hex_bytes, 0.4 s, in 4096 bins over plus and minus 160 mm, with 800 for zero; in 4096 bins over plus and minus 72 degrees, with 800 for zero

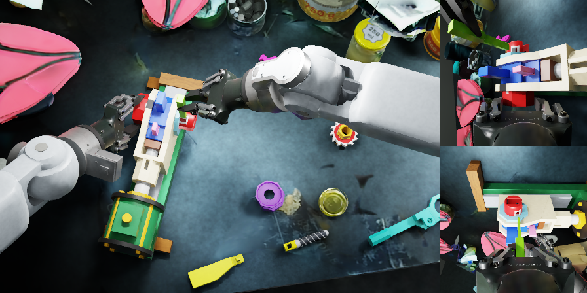R -66 1056 420, -69 71 15, -21 -1 -98, 16. L -156 1153 446, 40 69 60, -16 70 -69, 56. Camera 1278, 0 95 31, 100 0 0

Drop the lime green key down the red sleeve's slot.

8747FD8798028017FEFFF800800800800800800DA4
